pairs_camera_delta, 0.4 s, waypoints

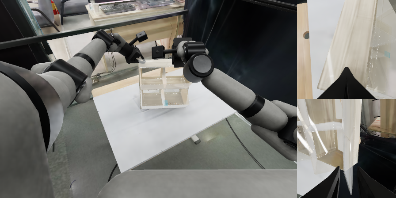R 118 -165 601, -4 -3 100, -3 -100 -3, 24. L -25 -185 723, 69 32 65, 27 71 -65, 0. Base. Camera 656, 0 -69 -72

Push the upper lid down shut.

R: position x=-4 y=+1 z=-1 rotation rx=-0.2 ry=-0.4 rz=-0.2 grip=+1 | L: position x=-3 y=+10 z=+4 rotation rx=-1.5 ry=-0.7 rz=+0.1 | base forward=+0 left=+0 turn_left=+0.0
